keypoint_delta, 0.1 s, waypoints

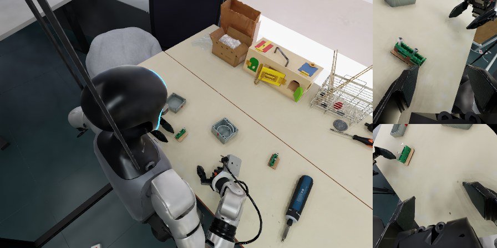R 81 687 268, -30 59 75, 93 36 8, 76. L -65 677 394, 75 44 -50, -26 -49 -83, 66. Camera 725, 0 83 55, 100 0 0

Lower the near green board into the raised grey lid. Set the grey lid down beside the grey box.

R467490549511505503501495501 L503493549494527511494501493
